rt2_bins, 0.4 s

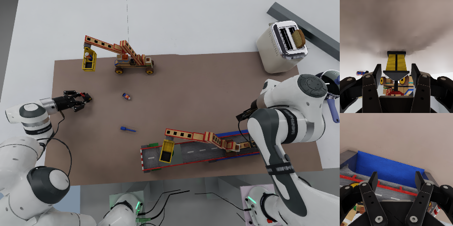R 461 -220 237, 0 0 -100, 38 -93 0, 67. L 656 623 31, 44 -66 -61, 83 56 -1, 53. Camera 324 140 934, 23 -2 -97, -5 -100 1

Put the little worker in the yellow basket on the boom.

0 128 128 128 128 128 128 58 128 128 128 128 128 128 97
